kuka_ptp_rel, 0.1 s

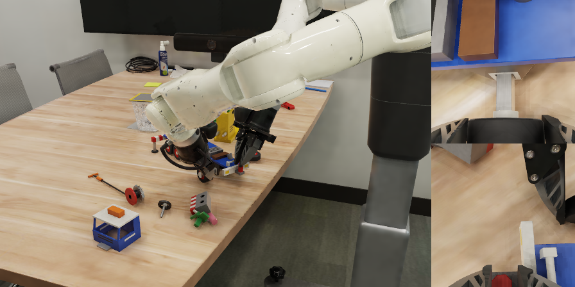R joints 1 -72 -33 -109 113 19 -35, 341 94 70, 28 42 -87, 82 -57 -1, 12. L joints 20 -50 7 -69 -15 -17 -56, 444 105 29, -10 -51 -86, -82 53 -22, 46. Camera 47 1043 529, 33 -86 -38, -93 -36 -1

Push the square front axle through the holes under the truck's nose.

R: GRIP(0.0)
L: PTP_REL {A1 -0.02, A2 0.13, A3 0.03, A4 -0.78, A5 0.05, A6 0.63, A7 0.17}
L: GRIP(33.8)
